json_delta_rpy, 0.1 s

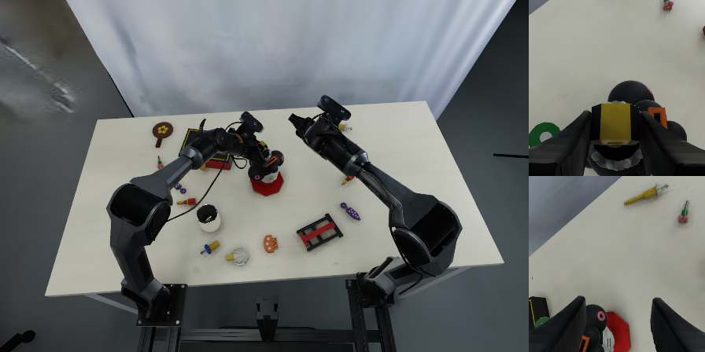R 359 -154 291, 63 -12 -76, -55 -77 -33, 45. L 406 -6 186, 44 -55 -71, -79 -62 -1, 32. Camera -161 4 934, 53 -2 -85, -5 -100 -1

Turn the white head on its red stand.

{"right": {"position": {"x": -4.4, "y": 3.9, "z": -2.9}, "rotation": {"roll": -1.0, "pitch": 0.7, "yaw": 1.9}, "grip": 0.45}, "left": {"grip": 0.29}}
